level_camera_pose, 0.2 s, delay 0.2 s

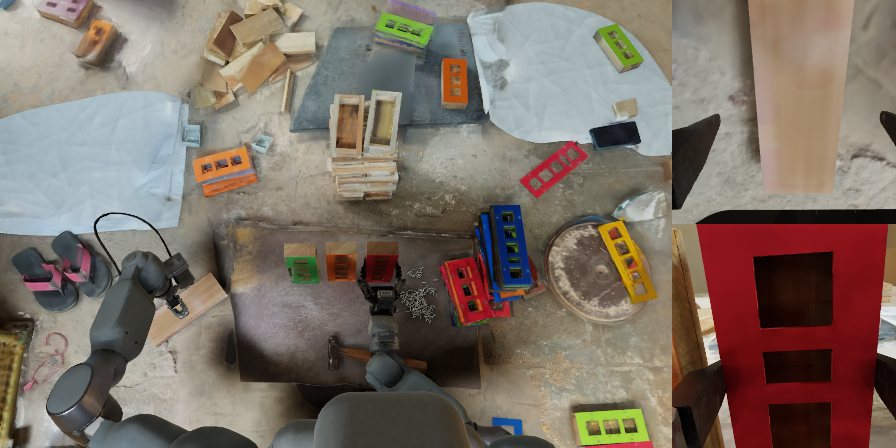R 108 1343 434, -1 -1 100, 100 0 1, 81. L -463 1455 346, -2 100 1, 61 2 -79, 101. Camera 1513, -1 93 37, 100 1 0
R527836358499499600600500501081 L384864336498600501561502421101

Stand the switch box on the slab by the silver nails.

R527836359499499600600501501041 L384864336498600501562502421101
